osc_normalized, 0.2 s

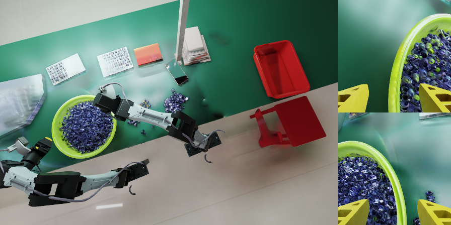R 392 174 168, 59 38 -71, 13 -91 -39, 48. L 313 544 136, 69 -20 -70, 19 -88 44, 49. Camera 65 -40 956, 19 -8 -98, -37 -93 0

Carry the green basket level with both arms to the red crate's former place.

[-0.022, 0.005, -0.045, -0.003, 0.005, -0.003, -0.03, 0.000, 0.000, 0.000, 0.000, 0.000, 0.000, -0.02]
